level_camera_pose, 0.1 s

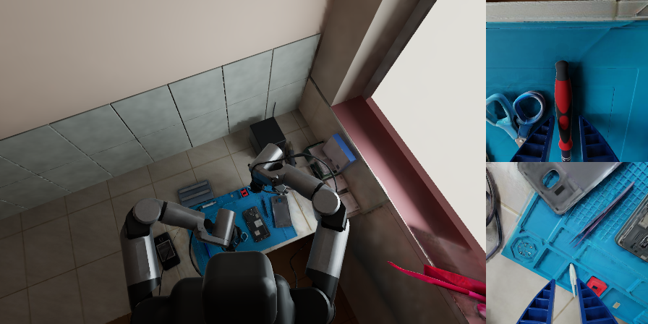R 62 1181 386, 0 100 -1, -55 0 -84, 21. L -76 1233 165, 0 100 0, -92 0 -39, 25. Camera 1254, -1 92 39, 100 1 0
R516795346500600499445500416021 L481808291500600500408500461025

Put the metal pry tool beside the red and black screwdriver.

L478802292500600500409500458025
